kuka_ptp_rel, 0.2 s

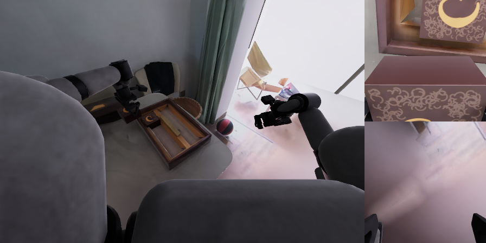R joints 1 42 15 -127 53 89 19, 491 -358 89, 45 -16 -88, 7 -97 22, 89. L joints -56 49 -49 -87 -5 66 -75, 545 327 131, 0 0 -100, -73 -69 0, 84. Torso joints 564. Base. Camera 61 62 543, 70 0 -72, 0 -100 0

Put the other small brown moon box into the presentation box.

L: PTP_REL {A1 -0.74, A2 -1.76, A3 -1.02, A4 -0.11, A5 -0.96, A6 0.24, A7 -0.22}
L: GRIP(44.3)
SET_base({forward 0.0, left 0.0, turn_left -0.01})
